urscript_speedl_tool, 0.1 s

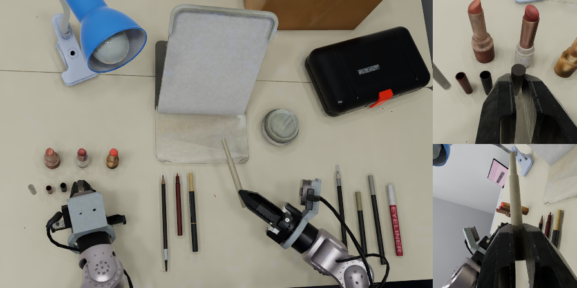R 232 779 163, -81 8 58, 29 92 28, 9. L -31 837 175, -26 42 87, 96 1 28, 10. Camera 874, 22 93 29, 97 -23 0

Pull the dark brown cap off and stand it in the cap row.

speedl(in_tool([-0.012, 0.019, 0.010, 0.06, 0.17, 0.39]), a=5) # right
rq_move(255) # right
speedl(in_tool([-0.017, 0.003, 0.010, 0.00, 0.00, 0.00]), a=5) # left
rq_move(255) # left
